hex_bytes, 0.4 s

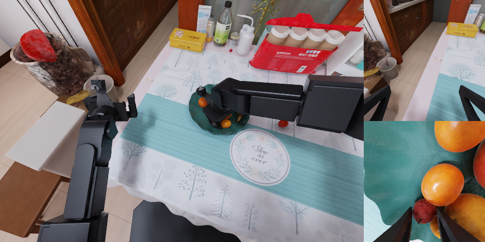R 129 536 312, 1 100 -1, 77 0 63, 35. L -213 428 341, -1 34 94, 100 0 1, 99. Base. Camera 568, 0 87 50, 100 0 0

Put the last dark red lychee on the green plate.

7DE9474BA7DD7BC85D5CF80080080080080080002F800800800
